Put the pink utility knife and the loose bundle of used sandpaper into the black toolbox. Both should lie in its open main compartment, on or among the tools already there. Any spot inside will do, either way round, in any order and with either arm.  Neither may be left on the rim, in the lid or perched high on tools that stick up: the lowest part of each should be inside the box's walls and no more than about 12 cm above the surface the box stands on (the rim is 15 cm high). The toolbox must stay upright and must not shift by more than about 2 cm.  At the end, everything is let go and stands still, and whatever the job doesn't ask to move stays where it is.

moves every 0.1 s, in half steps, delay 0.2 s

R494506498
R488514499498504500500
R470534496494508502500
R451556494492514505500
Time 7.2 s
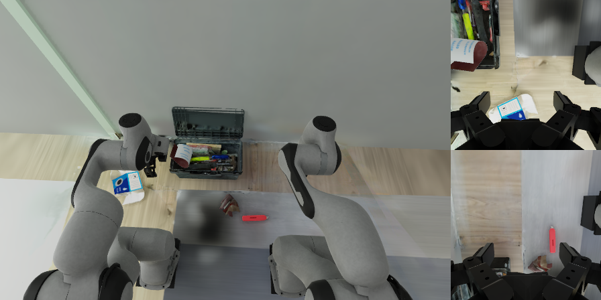C562 R575741358501600500495500400085e570656240 L425744362500600497496497400085e420657246

R435578491490518505500
R425592492488520505500
R423598490486522505500
R441576493490516505500
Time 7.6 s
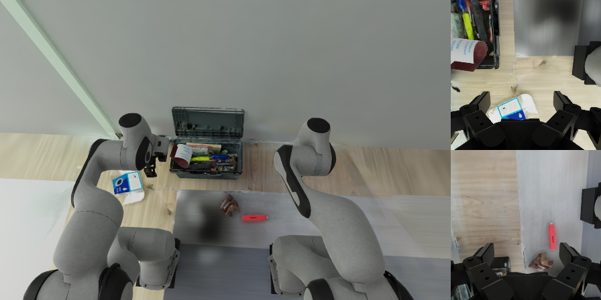C562 R568747357500600497488497401085e569655242 L425744362500600497496497400085e420657246

R443574493490518505500
R441574491490520505500
R433582487490524505500
R441572489492520505500
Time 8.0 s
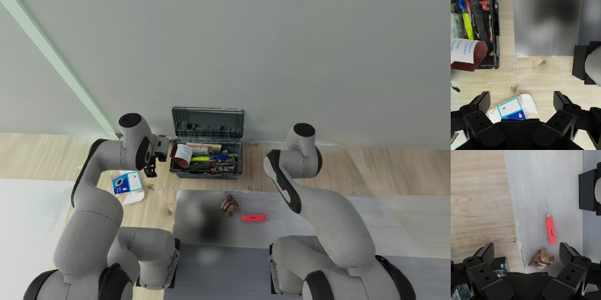C562 R561757356498600493480493402085e569653248 L425744362500600497496497400085e420657246

R439576485492520503500
R436578483492524503500
R430584480492526503500
R440572481492522503500
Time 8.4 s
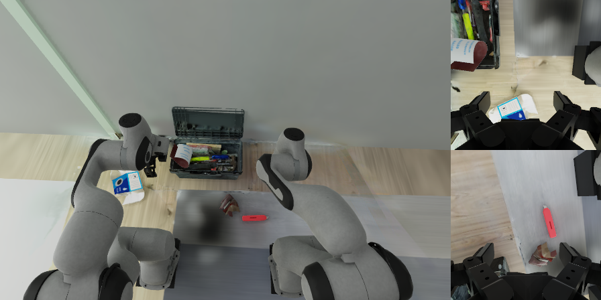C562 R553766355497599490470490405085e568651253 L425744362500600497496497400085e420657246

R440576479492522501500
R438578479492524501500
R432584477492526501500
R442574479492522501500
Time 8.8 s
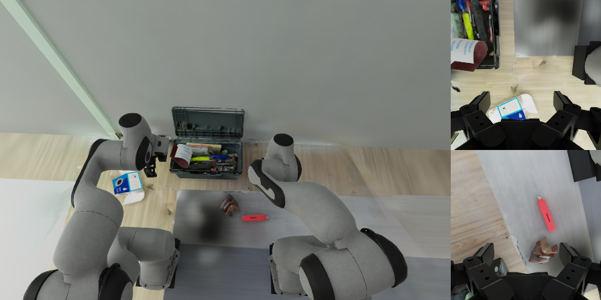C562 R544776352496599488458487410085e567650261 L425744362500600497496497400085e420657246

R442576477492522501500
R440578477492524501500
R432584475492528501500
R442572477492522501500
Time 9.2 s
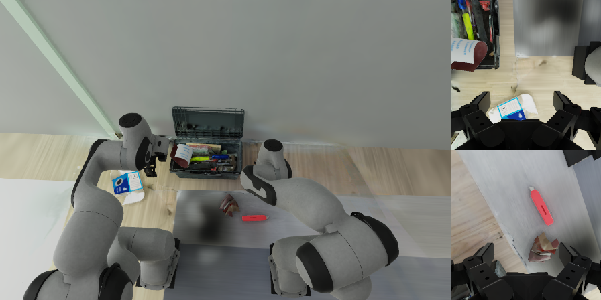C562 R536784350496599486449486415085e565649270 L425744362500600497496497400085e420657246

R439576471494524498500
R437576469496526498500
R429580468498528496500
R441566469498522498500
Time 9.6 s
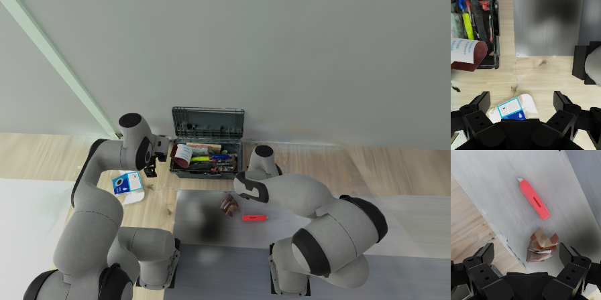C562 R528793347496599485439486422085e563649279 L425744362500600497496497400085e420657246

R443570465500522496500
R443572463503522492500
R440578459505524490500
R451566462503518492500
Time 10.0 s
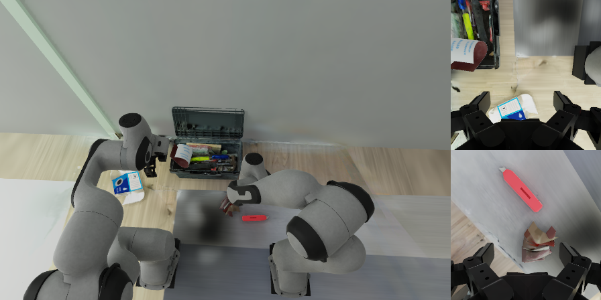C562 R520802344497599488430489429085e560651289 L425744362500600497496497400085e420657246

R455574460504516494500
R463576465504514494500
R467578469505514494500
R474570472502512496500
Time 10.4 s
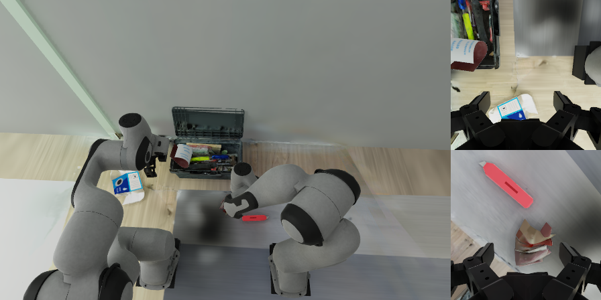C562 R514809340501600491425495434085e557653297 L425744362500600497496497400085e420657246

R480566478500508498500
R483558485
R485552493
R488548495498504498500
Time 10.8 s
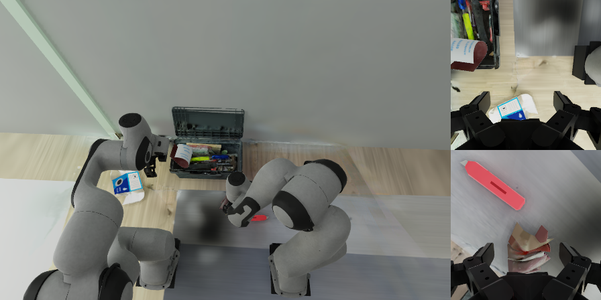C562 R511817336502600493422497438085e553657305 L425744362500600497496497400085e420657246

R488542495e454528528
R490538495e455526520
R490536495
R492534495
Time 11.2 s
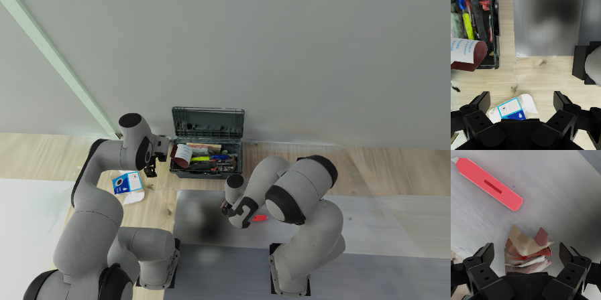C562 R511821336503600493420498439085e549660309 L425744362500600497496497400085e420657246

R494536496
R496532498
R496528498
R496522498e475516510
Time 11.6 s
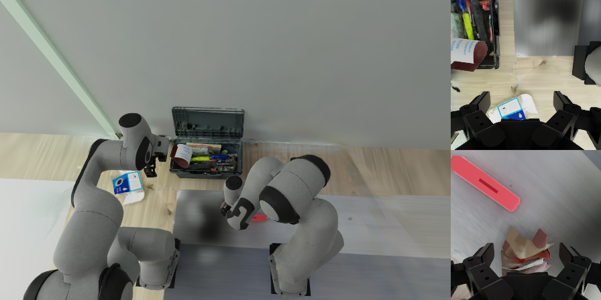C562 R510824335503600493420498439085e546661310 L425744362500600497496497400085e420657246

R496518498e476512506
R496516498
R496514498
R496514500
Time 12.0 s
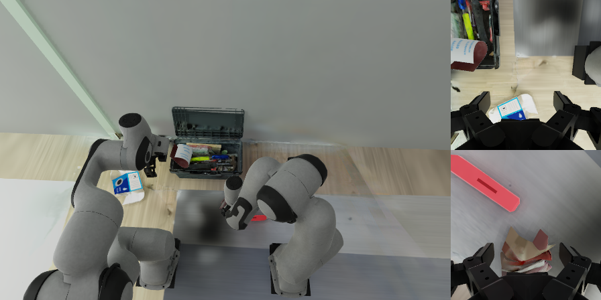C562 R510825335503600493420498440085e544662310 L425744362500600497496497400085e420657246

R498512500
R500508502
hold
hold
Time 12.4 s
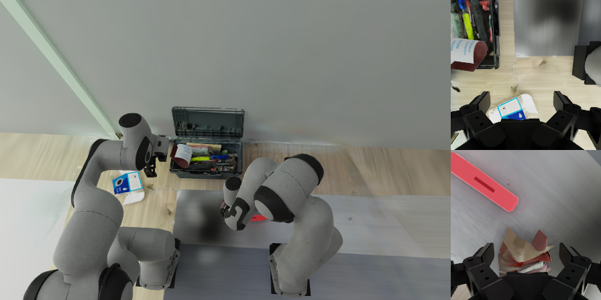C562 R510827335503600492421498439085e543663311 L425744362500600497496497400085e420657246

hold
R500496500
R500496498
R500496498
R500496498
R500496498
R500496498
R500496500
R498510504502498500500
R499524508502496500500
R499536508
R500548504
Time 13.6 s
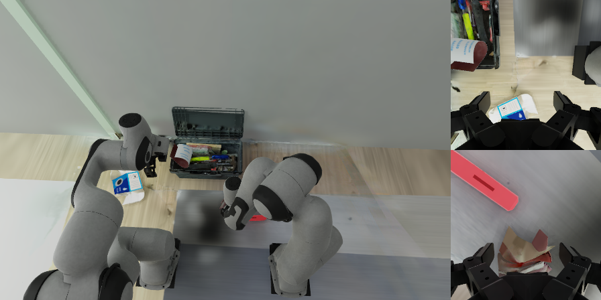C562 R509827336503600493421498439085e541664312 L425744362500600497496497400085e420657246

R500552502
R500550502
R498540504
R498534504
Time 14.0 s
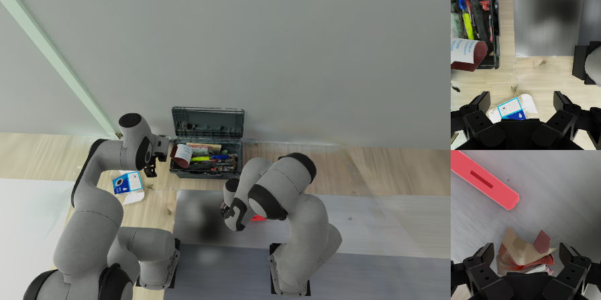C562 R510831335503600493421498439085e539667314 L425744362500600497496497400085e420657246

R498530504
R498530504
R500532502
R500530502
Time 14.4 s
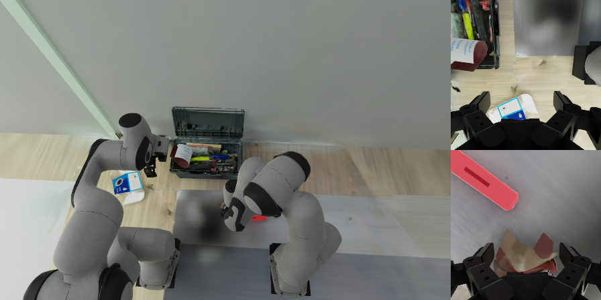C562 R509834336503600493421498439085e536670316 L425744362500600497496497400085e420657246

R500526502
R500520502
R498516502
R498514502
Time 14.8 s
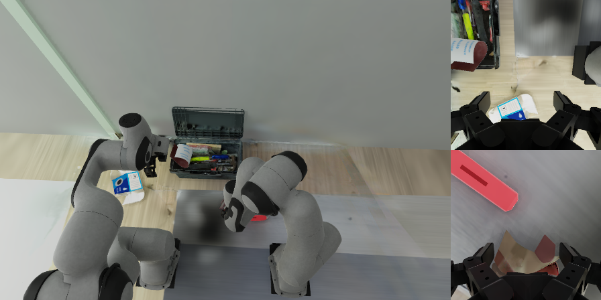C562 R510837335503600493421498439085e535672317 L425744362500600497496497400085e420657246

R498512502
R500510502
R500506502
hold
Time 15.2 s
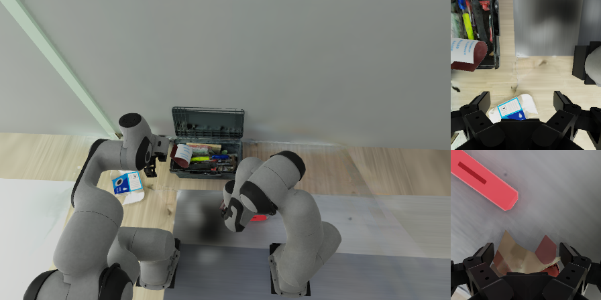C562 R509838336503600493422498438085e534673318 L425744362500600497496497400085e420657246

hold
R500496498
R500496498
R500496498
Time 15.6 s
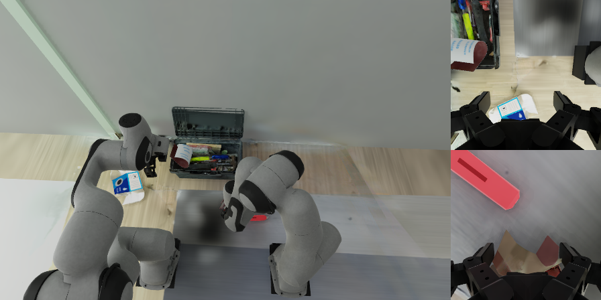C562 R509839336503600493422498437085e533674319 L425744362500600497496497400085e420657246

R500496498
R500496498
R500496498
R500496498
R500496498500498500460
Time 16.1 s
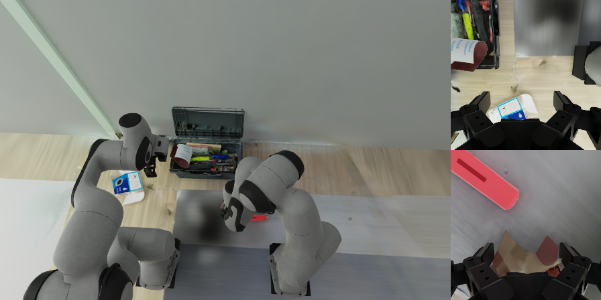C562 R509839336503600493422498438085e534674319 L425744362500600497496497400085e420657246

R500496498500498500460
R500496498500498500460
R500496500500500500460
R502498498500500500460
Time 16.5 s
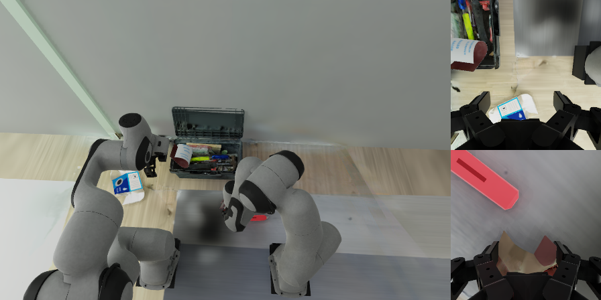C562 R509839336503600493422498437069e534673319 L425744362500600497496497400085e420657246

R502498498500500500460
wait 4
R502484500
R502472500
R500448502
R502428502
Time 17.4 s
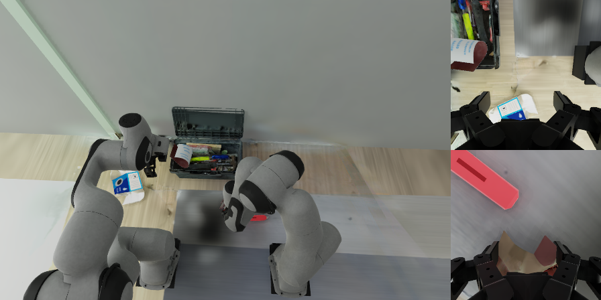C562 R509838336503600494422498437069e535672317 L425744362500600497496497400085e420657246

R504416502
R508412501
R512426499
R514442497
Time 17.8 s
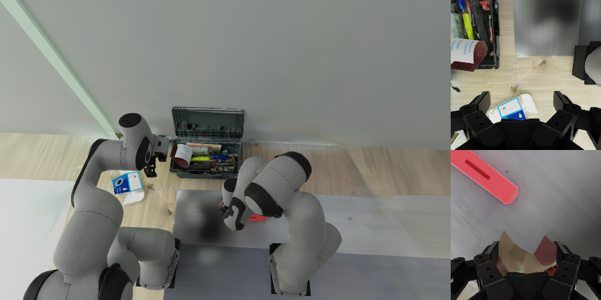C562 R507828338502600494422498437069e540666313 L425744362500600497496497400085e420657246

R514464495
R513480493
R511490493
R509494493
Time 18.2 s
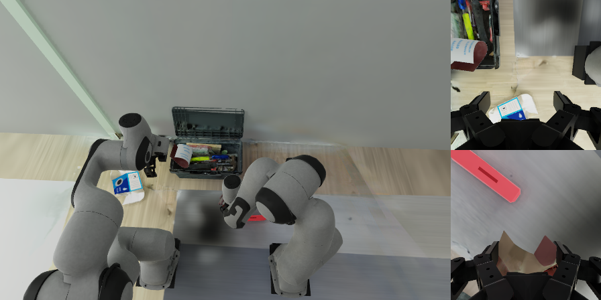C562 R508823338502600495422499437069e544662309 L425744362500600497496497400085e420657246

R510496495
R508494495
R508494497
R504494500
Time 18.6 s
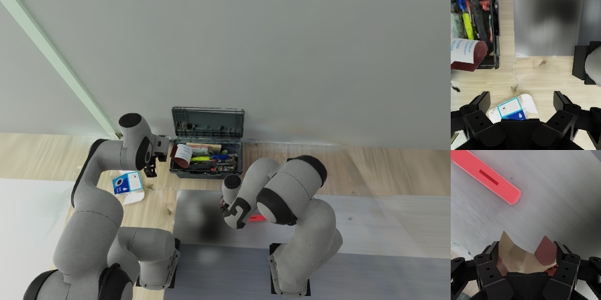C562 R509823337503600494422498438069e545661309 L425744362500600497496497400085e420657246

R502494500
hold
hold
hold
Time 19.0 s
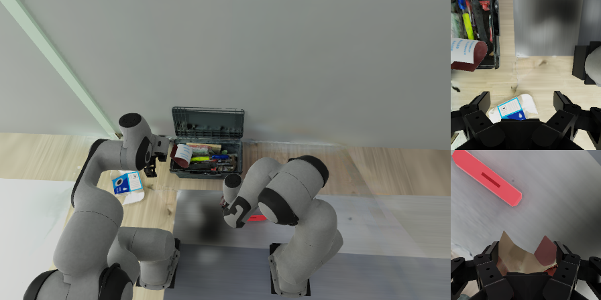C562 R509822337503600493422498437069e545661308 L425744362500600497496497400085e420657246

hold
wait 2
R496498502500496500490
R495494506500494502490
R487480515502486502490
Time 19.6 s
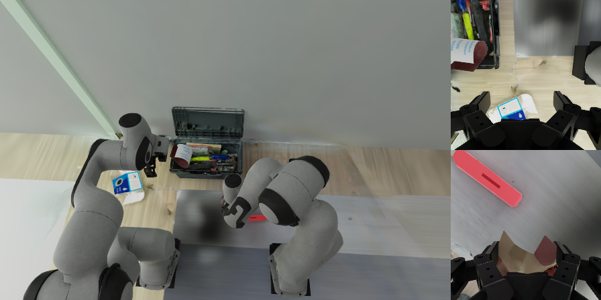C562 R509822337503600493423498437069e546660308 L425744362500600497496497400085e420657246

R482468524504478504490
R471448536506468504490
R462434549506460504490
R457422558508452503490
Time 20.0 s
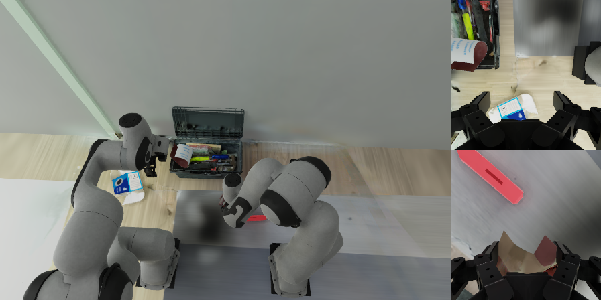C562 R508819338502600494429497430069e548659306 L425744362500600497496497400085e420657246

R453418564510448505490
R454422572510448503490
R454426576510446503490
R459440584508450501490
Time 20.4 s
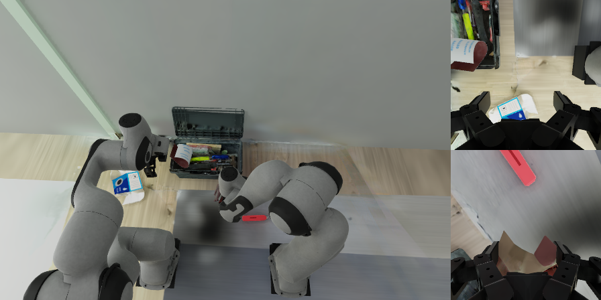C562 R501806347500600500452500413069e552655300 L425744362500600497496497400085e420657246

R459450592506452500490
R468468579504462498490
R471478585504464498490
R471484591504464498490
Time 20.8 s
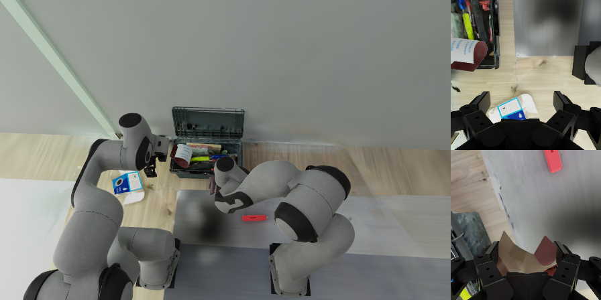C562 R497798356499600503471503404069e554654297 L425744362500600497496497400085e420657246

R473492590504464496490
R472496601504462496490
R471500609504462494490
R470506605502464494490
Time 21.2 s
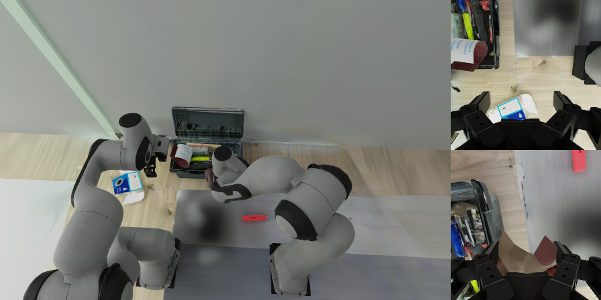C562 R494792368499600505491505401069e555655300 L425744362500600497496497400085e420657246

R469508611502460494490
R467512615504456494490
R472516599504464494490
R474522594503462492490
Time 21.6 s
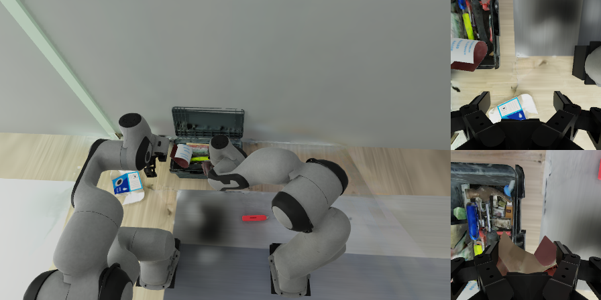C562 R492790379499600506509506401069e554657304 L425744362500600497496497400085e420657246

R473528592503456490490
R473534590501450488490
R471542591501448488490
R473552586501448488490
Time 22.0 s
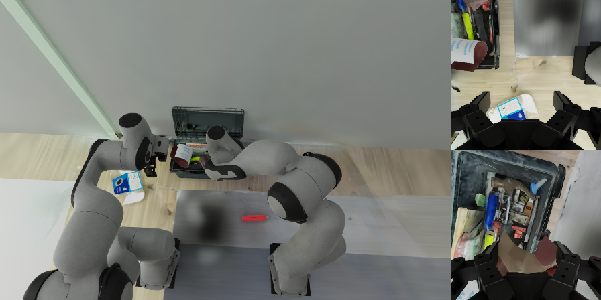C562 R489789389501600507530507405069e552660311 L425744362500600497496497400085e420657246

R475560582501448490490
R478580572501456490490
R481598564501462490490
R486614551501472492490
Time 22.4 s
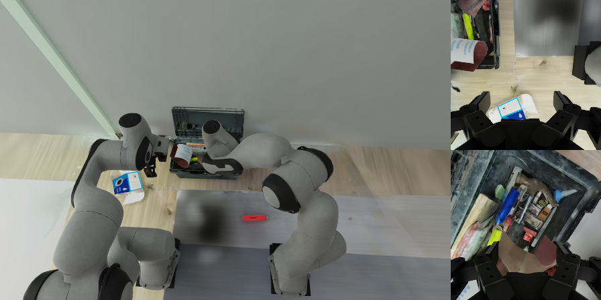C562 R486794397503600508555505417069e549667320 L425744362500600497496497400085e420657246

R489620543502480494490
R491614541504486498490
R491592539506492498490
R495586535506494498490
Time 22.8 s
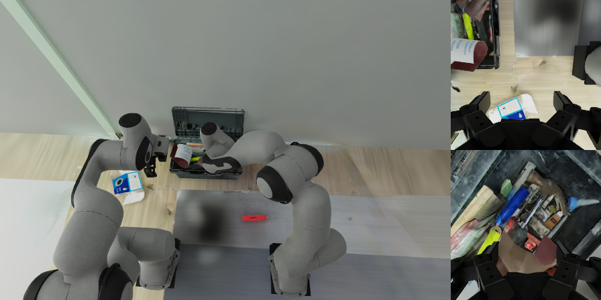C562 R485805399505600506563502422069e547672326 L425744362500600497496497400085e420657246

R494578529506494498490
R492570529506496500490
R490562527506496500490
R492556527506496498490
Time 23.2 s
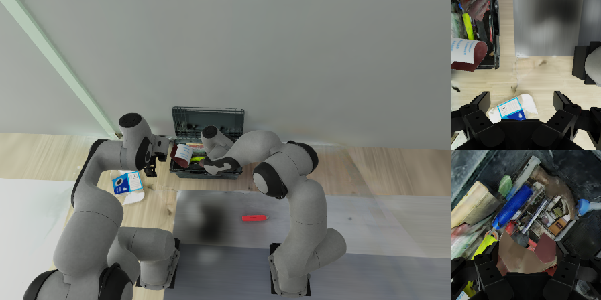C562 R486813400504600506564502423069e546677330 L425744362500600497496497400085e420657246

R492554527508496497490
R492552525508496497490
R492552525508496497490
R492552523508498497490
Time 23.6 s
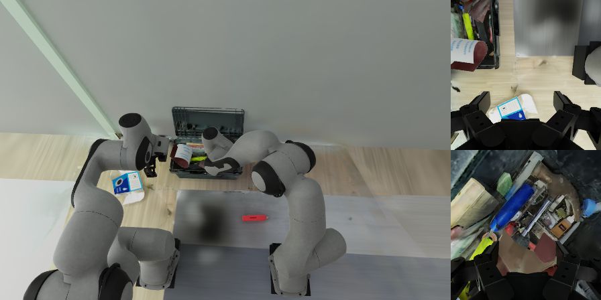C562 R486816401504600506565502424069e545679332 L425744362500600497496497400085e420657246

R494548523506498498490
R494544523506498498490
R494540523506498498490
R494536521506498498490
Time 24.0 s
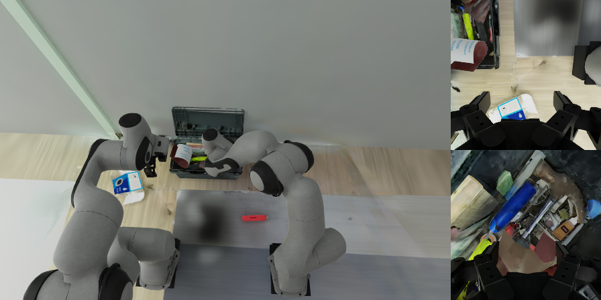C562 R486819401504600506565502424069e544681333 L425744362500600497496497400085e420657246

R494534521508498497490
R494532521508498497490
R494532521508498499490
R493530519
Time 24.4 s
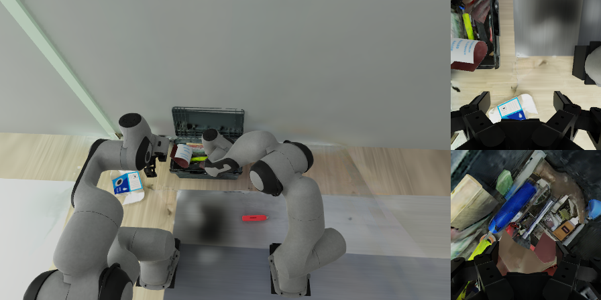C562 R486819401505600507566502425069e543682333 L425744362500600497496497400085e420657246

R493524515
R497514510
R498502506
R500492504
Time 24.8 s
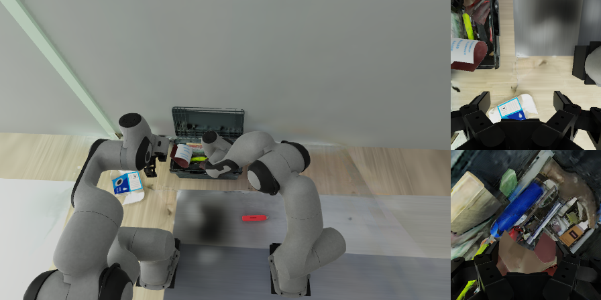C562 R485824403505599509566503425069e542684335 L425744362500600497496497400085e420657246

R500490500
R502490498
R504492494
R504494494
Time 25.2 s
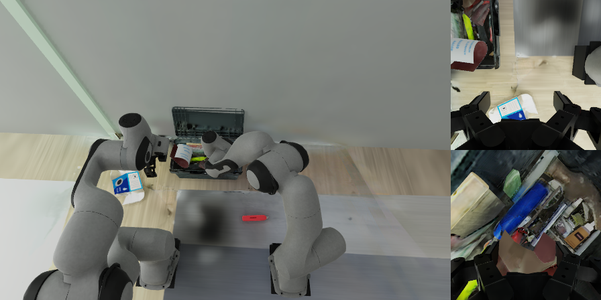C562 R484824404504599510566504425069e542685335 L425744362500600497496497400085e420657246

R504494494
R504494494
R504494494
R505494494
R505496492
R505498492
R505498492
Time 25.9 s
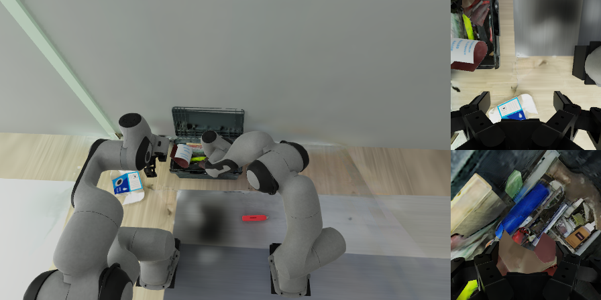C562 R484823404504599510566504425069e542685335 L425744362500600497496497400085e420657246

R504500494
hold
hold
hold
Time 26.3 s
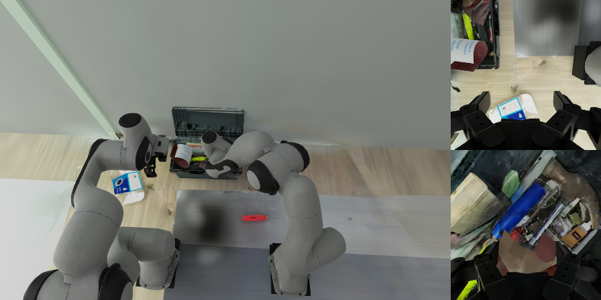C562 R485823403505599509566504425069e542684335 L425744362500600497496497400085e420657246

hold
hold
R500500502498500500516
R500500502498500500516
R500500502498500500516
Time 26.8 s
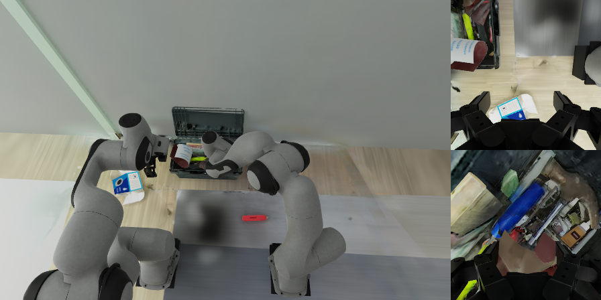C562 R485823403505599509566504425069e542684335 L425744362500600497496497400085e420657246

R500500502498500500510
hold
hold
hold
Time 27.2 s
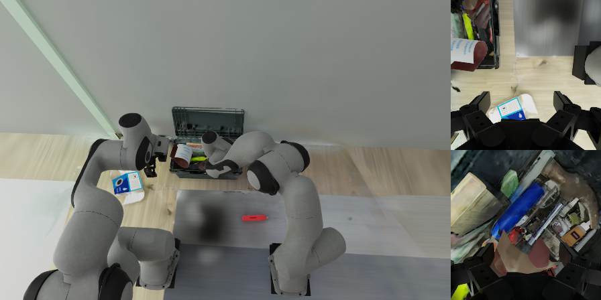C562 R485823403505599509566504425085e542684335 L425744362500600497496497400085e420657246

hold
R496500502
R496500502
R496500502
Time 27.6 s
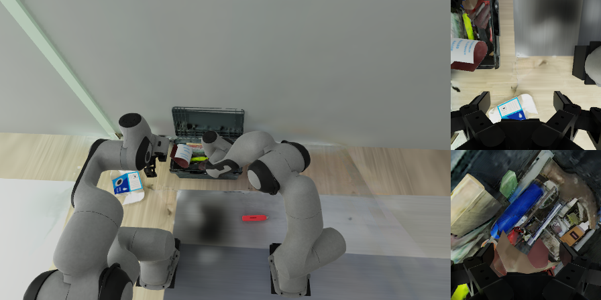C562 R485823403505599509566503425085e543684335 L425744362500600497496497400085e420657246

R496492502
R498484500
R498458498
R498434496
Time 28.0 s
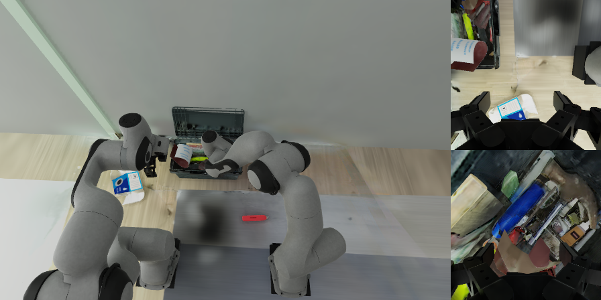C562 R485822404505599509566503425085e543683334 L425744362500600497496497400085e420657246

R501402490
R507380481
R523380458498504502500
R539390437498506502500
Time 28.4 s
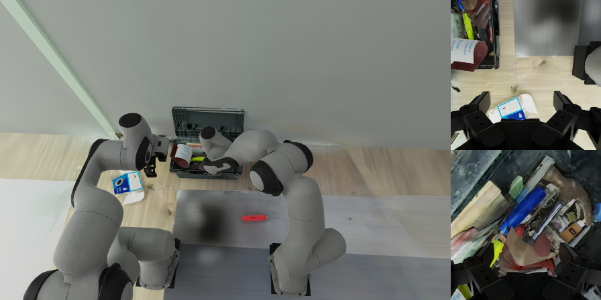C562 R483812405505599509566503425085e545678331 L425744362500600497496497400085e420657246

R557422415496506504500
R570450402496506504500
R572472402496506504500
R572484404496508506500
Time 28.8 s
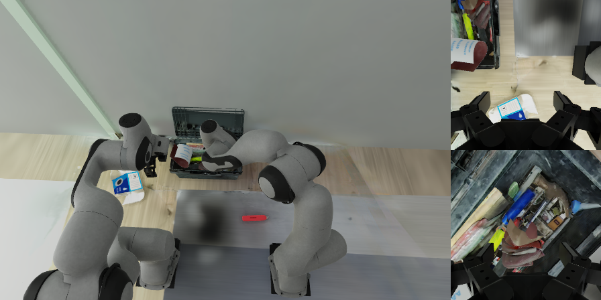C562 R487797398504600507564503423085e550668322 L425744362500600497496497400085e420657246

R569490406499510508500
R569490406501510508500
R552492428503508508500
R552494428504510506500
